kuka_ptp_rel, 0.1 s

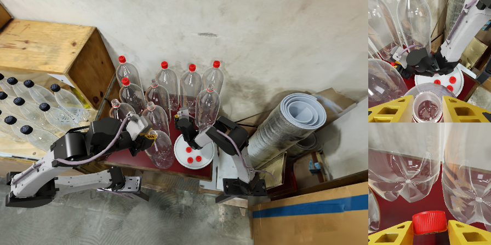R joints 51 124 52 49 33 12, 384 19 47, 91 26 -33, 28 -96 0, 30. L joints -65 44 71 -58 -8 -5, 120 115 348, 49 -70 -51, -82 -58 0, 25. Camera -145 -4 913, 49 0 -87, 2 -100 1

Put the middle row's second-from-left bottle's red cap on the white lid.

R: PTP_REL {A1 0.73, A2 -3.97, A3 -1.34, A4 -5.45, A5 -0.46, A6 1.25}
R: GRIP(23.6)
L: GRIP(18.4)
